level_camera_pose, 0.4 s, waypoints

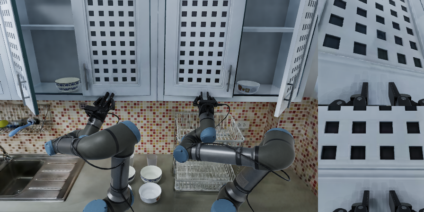R 267 401 1205, 9 -42 90, 99 0 -10, 31. L -284 407 1204, 32 -62 72, 91 1 -41, 31. Camera 1057, 0 37 93, 100 0 0
R567600551509458590599500490031 L429602551532438572591501459031

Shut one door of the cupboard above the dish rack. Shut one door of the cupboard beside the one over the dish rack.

R567600553509460591599500490031 L429602552532439572591500459031
